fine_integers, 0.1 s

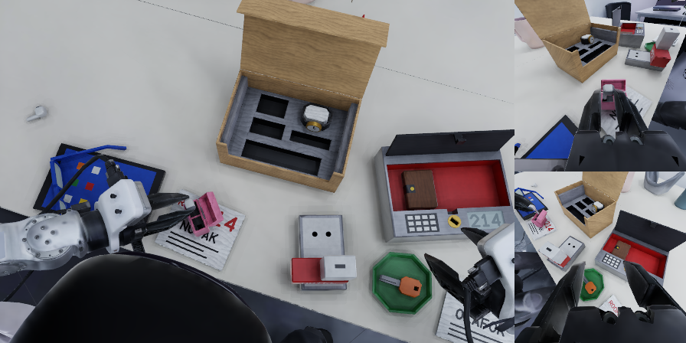R 249 -218 129, 48 62 -62, 78 -62 -2, 51. L 206 106 62, 62 -69 -37, -74 -67 -1, 15. Camera 96 -36 669, 29 10 -95, 33 -94 0
24923,-21795,12887,-22763,-10832,-10916,5082,20553,10564,6231,20790,-9341,14223,1488

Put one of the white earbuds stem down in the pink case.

24919,-21776,12881,-22749,-10829,-10930,5067,20373,10642,6055,20850,-9257,14179,0
